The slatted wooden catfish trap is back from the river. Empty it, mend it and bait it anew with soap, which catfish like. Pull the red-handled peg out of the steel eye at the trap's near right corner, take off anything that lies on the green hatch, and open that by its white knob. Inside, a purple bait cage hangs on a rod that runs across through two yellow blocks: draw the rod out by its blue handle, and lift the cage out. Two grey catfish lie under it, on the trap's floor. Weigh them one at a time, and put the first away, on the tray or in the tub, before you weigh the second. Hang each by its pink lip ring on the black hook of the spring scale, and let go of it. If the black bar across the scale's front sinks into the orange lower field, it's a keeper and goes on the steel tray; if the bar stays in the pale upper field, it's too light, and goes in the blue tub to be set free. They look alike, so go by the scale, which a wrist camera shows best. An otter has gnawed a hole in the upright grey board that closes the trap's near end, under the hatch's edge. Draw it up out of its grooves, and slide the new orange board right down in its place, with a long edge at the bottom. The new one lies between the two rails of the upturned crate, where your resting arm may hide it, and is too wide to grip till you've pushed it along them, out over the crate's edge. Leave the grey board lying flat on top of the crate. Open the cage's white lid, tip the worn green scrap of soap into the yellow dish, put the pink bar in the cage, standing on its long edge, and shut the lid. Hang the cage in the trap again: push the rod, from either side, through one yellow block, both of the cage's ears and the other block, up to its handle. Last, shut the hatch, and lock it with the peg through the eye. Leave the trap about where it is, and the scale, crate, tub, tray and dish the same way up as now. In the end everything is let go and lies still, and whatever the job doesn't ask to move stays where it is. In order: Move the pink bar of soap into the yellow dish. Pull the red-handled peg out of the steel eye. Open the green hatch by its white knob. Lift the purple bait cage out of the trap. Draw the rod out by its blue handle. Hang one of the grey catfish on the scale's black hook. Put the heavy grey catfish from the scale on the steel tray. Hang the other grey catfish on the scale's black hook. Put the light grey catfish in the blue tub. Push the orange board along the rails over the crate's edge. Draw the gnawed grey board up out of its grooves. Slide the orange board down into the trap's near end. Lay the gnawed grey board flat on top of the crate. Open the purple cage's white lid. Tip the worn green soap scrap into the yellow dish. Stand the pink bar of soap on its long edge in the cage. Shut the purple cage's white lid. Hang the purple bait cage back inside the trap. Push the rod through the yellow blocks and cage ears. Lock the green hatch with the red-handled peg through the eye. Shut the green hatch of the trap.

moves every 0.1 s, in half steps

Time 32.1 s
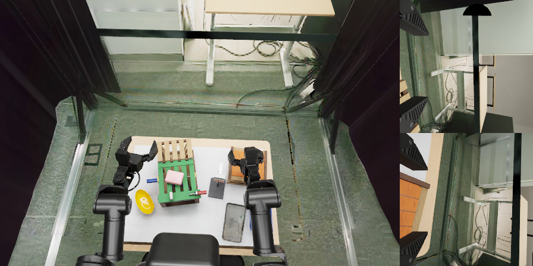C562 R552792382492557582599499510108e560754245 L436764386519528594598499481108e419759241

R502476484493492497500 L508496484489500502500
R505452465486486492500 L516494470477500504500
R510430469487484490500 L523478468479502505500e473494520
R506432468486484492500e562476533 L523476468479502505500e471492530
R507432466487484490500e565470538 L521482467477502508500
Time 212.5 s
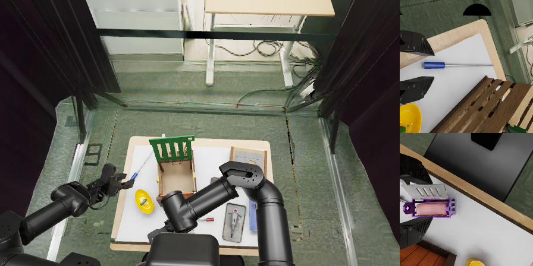C562 R480801287501600499452501588064e542694306 L411812350529582549586500449042e361702261

R478490545
R483500538
R486508531
R490520526e497520497
R488528525e500530496
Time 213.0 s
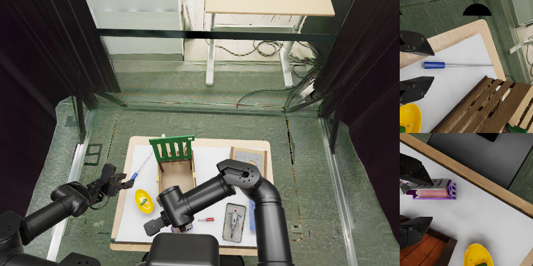C562 R475803297501600500452500588064e540692306 L411812350529582549586500449042e361702261

R491530512
R495528507
R499524502
R500520500e507530494
R509486482498500506500e535522499
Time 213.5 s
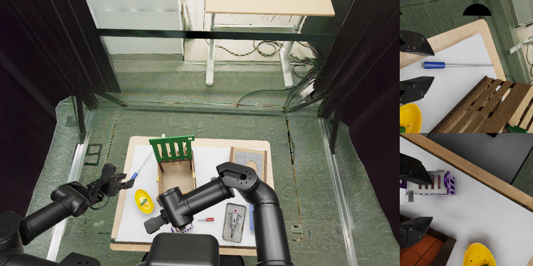C562 R475807299500600500452500588064e541697305 L411812350529582549586500449042e361702261

R519454462494502510500
R520436459494502510500
R518434464496500511500
R508460479497500507500
R503486497
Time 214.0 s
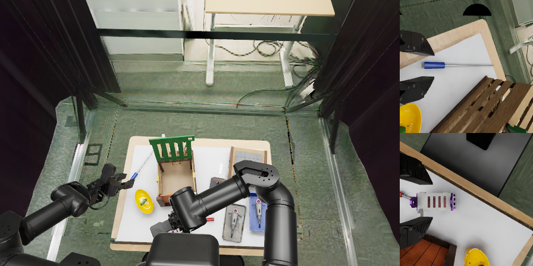C562 R479796291493600496453500588064e552696306 L411812350529582549586500449042e361703261

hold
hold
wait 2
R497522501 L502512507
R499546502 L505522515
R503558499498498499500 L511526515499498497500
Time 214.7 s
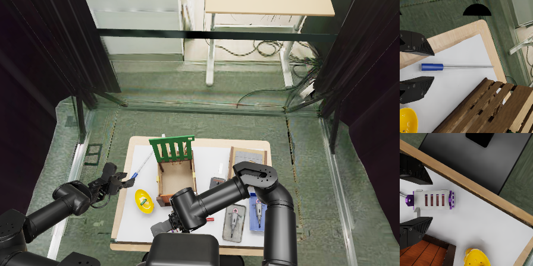C562 R479801291492600496453499588064e552698305 L412814353529582550586500449042e362704263

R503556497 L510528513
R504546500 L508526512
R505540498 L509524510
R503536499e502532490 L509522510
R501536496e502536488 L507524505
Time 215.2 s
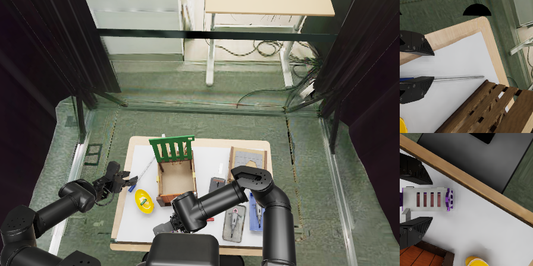C562 R479811292492600496452500588064e551704304 L413820356529582550587500450042e365709267

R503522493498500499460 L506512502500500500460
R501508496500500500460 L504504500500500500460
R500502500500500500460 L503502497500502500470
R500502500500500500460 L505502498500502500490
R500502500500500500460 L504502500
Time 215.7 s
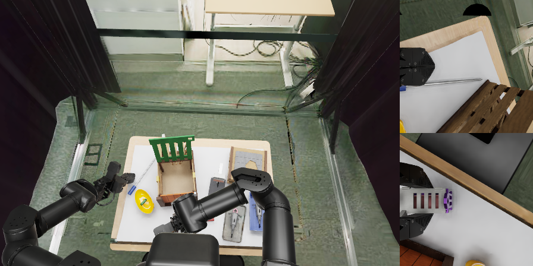C562 R479813291492600496452500588045e552705303 L414821356529582550586500450000e366709267

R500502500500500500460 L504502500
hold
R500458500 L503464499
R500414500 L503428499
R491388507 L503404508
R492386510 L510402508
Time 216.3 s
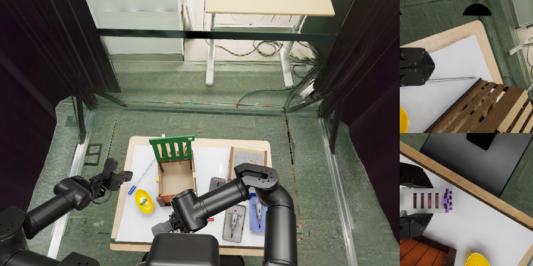C562 R480797290493600495452501588045e553699305 L413808355528583549586500450000e362703264

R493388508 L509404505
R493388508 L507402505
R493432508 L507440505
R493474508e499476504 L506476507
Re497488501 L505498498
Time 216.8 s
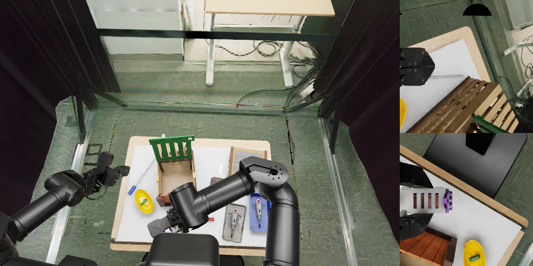C562 R479781291492600495452500588045e554691307 L413794356529582550586500450000e359697259

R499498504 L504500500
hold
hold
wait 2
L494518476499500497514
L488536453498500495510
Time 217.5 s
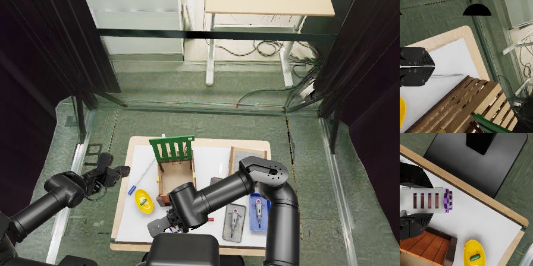C562 R479781291493600496452500588045e554691307 L413795354530581550586499450005e359697258

L486544443495500496509
L489544444495502496513
L491542447496502494511
L488542448495500496508
L491526469
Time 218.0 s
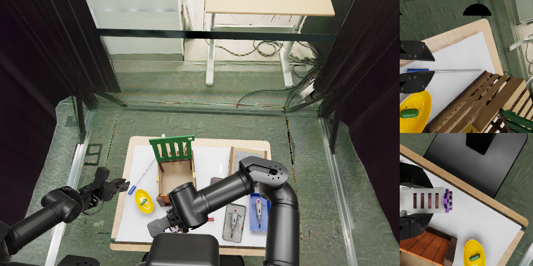C562 R479781291493600496452500588045e554691307 L411805343533582547586494449020e358696254

L494520476498500499512
L493518478499500497511
L491522473498500499508
L492518477
L494514483498500499500
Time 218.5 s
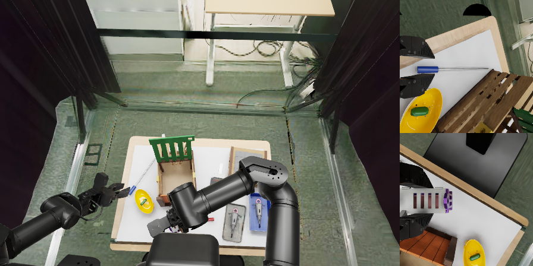C562 R479781291492600496452500588045e554690307 L409809337534582546586493449031e357697252

L495512485
L495510485
L495510485
L495510485499500497500
L495508490
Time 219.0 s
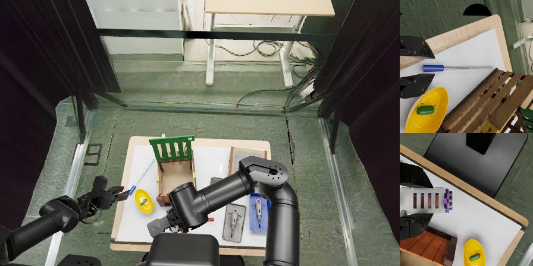C562 R479781291492600496452500588045e554690307 L409811334536581546586491449031e357697252

L496506494
hold
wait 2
L505512504
L512522509
L513526510498502499500
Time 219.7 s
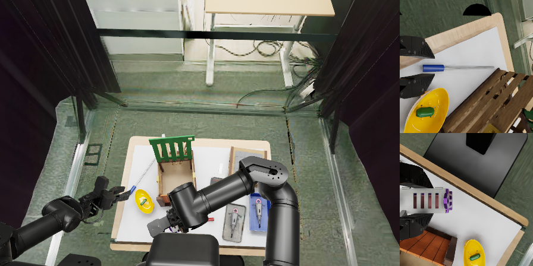C562 R479781291492600496452500588045e554690307 L410814335536581545586491449031e358699254

L511526511
L509524510
L510522508499500497500
L507520509
L507520509
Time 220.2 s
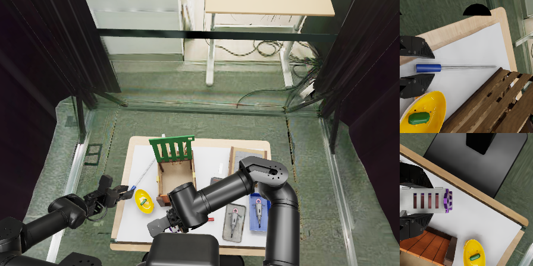C562 R479781291492600496452500588045e554690307 L412820338537581545585489449031e360703258

L505512504500498500470
L500504500500498500470
L499502497500500500480
L501500498500500500484
L499500497500500500484
L499500497500500500484
L496464500
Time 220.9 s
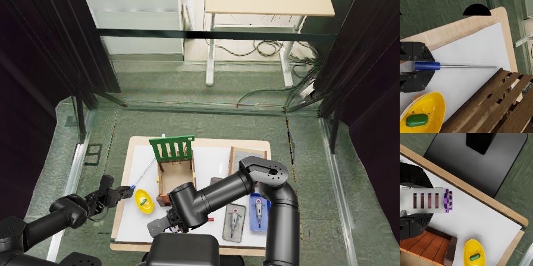C562 R479781291492600496452500588045e554690307 L412820338537582545586489449017e360703258

L490426503
L488404515505500504490
L490402515507502509490
L487404510509502510490
L485402511511500511490
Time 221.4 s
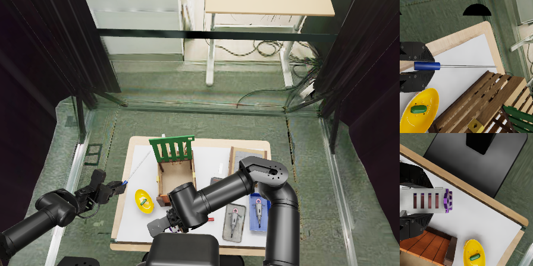C562 R479781291492600496452500588045e554690307 L407799338531583547586497449017e356693249

L493442508508500507490
L505476508
L504496501
hold
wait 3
R498480523500506500490 L494496500500510500490
